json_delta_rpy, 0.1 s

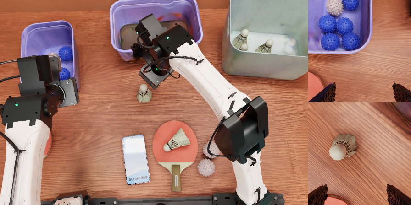R 387 16 147, 14 14 -98, 71 -71 0, 56. L 321 280 214, 54 7 -84, 13 -99 0, 56. Camera 20 34 893, 35 -1 -94, -3 -100 0

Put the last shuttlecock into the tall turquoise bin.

{"right": {"position": {"x": -1.6, "y": 3.4, "z": -1.7}, "rotation": {"roll": -0.1, "pitch": 0.0, "yaw": 0.3}}, "left": {"position": {"x": -0.7, "y": 2.7, "z": 1.1}, "rotation": {"roll": 0.0, "pitch": -0.2, "yaw": 0.4}}}
